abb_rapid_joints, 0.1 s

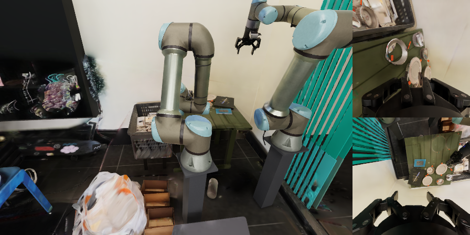R joints 80 -106 97 -99 -94 10, 460 -231 420, 30 -11 -95, 34 94 0, 88. L joints 64 -62 140 -219 -101 100, 529 108 73, 61 -50 -62, 47 -40 79, 34. Camera -581 531 603, 84 -23 -49, -26 -96 0
T_ROB_R: MoveAbsJ [80.4,-106.0,96.6,-99.0,-93.8,10.4], vmax, fine, tool0;
T_ROB_R: g_MoveTo 87.6;
T_ROB_L: MoveAbsJ [64.5,-61.6,139.6,-219.1,-101.4,99.9], vmax, fine, tool0;
T_ROB_L: g_MoveTo 34.1;

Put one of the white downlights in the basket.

T_ROB_L: MoveAbsJ [63.8,-58.7,138.4,-220.9,-100.9,99.4], vmax, fine, tool0;
T_ROB_L: g_MoveTo 34.2;
